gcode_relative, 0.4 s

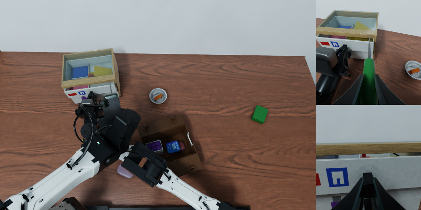R 453 259 108, 98 8 17, 8 -100 0, 14. L 343 131 216, 85 26 -46, 29 -96 0, 15. Camera 18 -35 879, 46 1 -89, 2 -100 -1

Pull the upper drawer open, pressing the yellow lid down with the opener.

T1 G91 G1 X0.4 Y0.3 Z0.3 A0.1 B-0.1 C-0.1 S8.4
T2 G91 G1 X0.5 Y-0.4 Z-11.6 A-0.3 B-0.8 C0.2 S0.0
